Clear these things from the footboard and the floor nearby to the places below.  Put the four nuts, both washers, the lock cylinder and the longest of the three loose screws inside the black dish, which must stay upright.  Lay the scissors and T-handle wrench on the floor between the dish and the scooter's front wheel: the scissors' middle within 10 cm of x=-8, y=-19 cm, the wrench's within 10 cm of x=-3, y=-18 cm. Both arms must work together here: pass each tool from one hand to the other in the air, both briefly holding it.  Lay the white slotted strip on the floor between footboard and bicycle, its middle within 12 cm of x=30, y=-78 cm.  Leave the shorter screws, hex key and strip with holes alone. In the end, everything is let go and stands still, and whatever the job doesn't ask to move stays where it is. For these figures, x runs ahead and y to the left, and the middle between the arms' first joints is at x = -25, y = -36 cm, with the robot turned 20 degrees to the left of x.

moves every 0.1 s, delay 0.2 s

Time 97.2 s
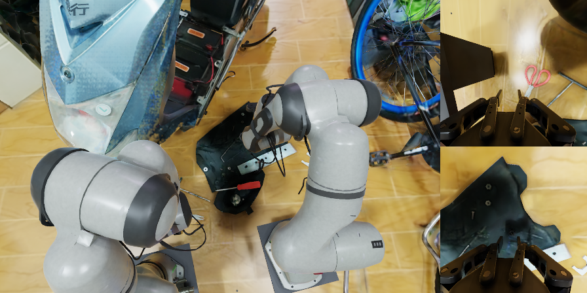C572 R544794355501600500600499504038e557628312 L462774254505594467486533593040e458602262

R502502503
hold
hold
hold
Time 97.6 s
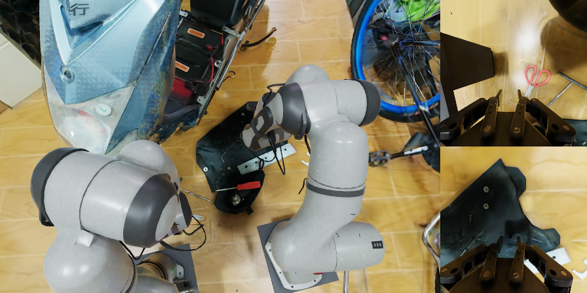C572 R545796357501600500600499504038e557629313 L462774254505594467486533593040e458602262

R501503500
R501506500
R501506501
R500506502501500500500
R501506501
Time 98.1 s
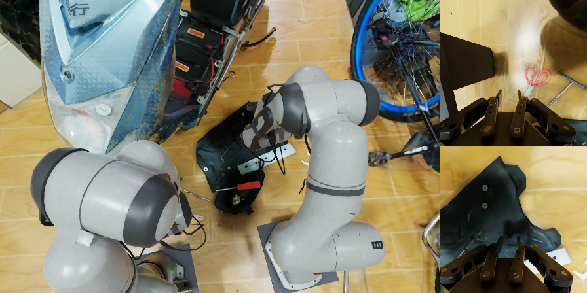C572 R545797357501600499600499504038e558630313 L462774254505594467486533593040e458602262

R501507500
R501507501
R501506502
R501505501
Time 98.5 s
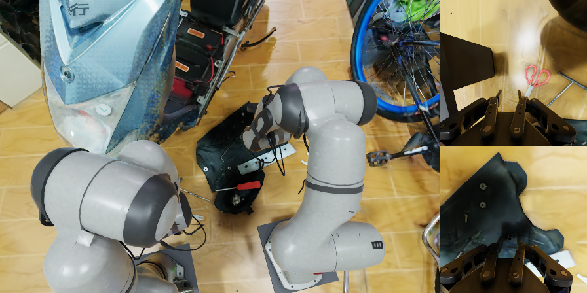C572 R545799357500600500600500504038e558632314 L462774254505594467486533593040e458602262

R501506501
R500507501
R500507501
R500500500
